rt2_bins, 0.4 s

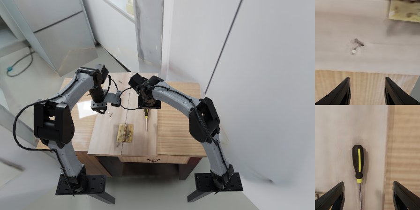R 355 4 122, 29 -1 -96, 0 -100 1, 63. L 337 238 130, 0 1 -100, -100 -4 0, 45. Camera -151 -6 913, 54 -3 -84, -2 -100 2

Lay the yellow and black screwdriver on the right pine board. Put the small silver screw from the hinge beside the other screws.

1 128 128 128 128 128 128 88 128 128 128 128 128 128 135
